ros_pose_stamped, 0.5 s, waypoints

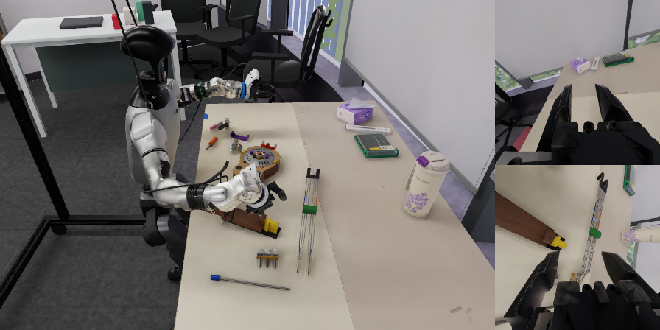R 335 -257 121, 47 46 -75, 82 9 56, 66. L 373 334 175, 97 20 -14, 15 -95 -29, 35. Camera 257 -963 768, 1 81 -59, 100 -2 0
right_pose: {position: {x: 0.3354, y: -0.2575, z: 0.1207}, orientation: {x: 0.578, y: 0.736, z: 0.349, w: 0.042}}
right_gripper: {position: 0.0658}
left_pose: {position: {x: 0.3731, y: 0.3338, z: 0.1753}, orientation: {x: -0.756, y: 0.036, z: -0.634, w: 0.160}}
left_gripper: {position: 0.0350}

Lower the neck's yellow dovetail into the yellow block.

right_pose: {position: {x: 0.2865, y: -0.2365, z: 0.0844}, orientation: {x: 0.410, y: 0.899, z: 0.156, w: -0.005}}
right_gripper: {position: 0.0663}
left_pose: {position: {x: 0.3731, y: 0.3337, z: 0.1769}, orientation: {x: -0.755, y: 0.036, z: -0.635, w: 0.160}}
left_gripper: {position: 0.0362}
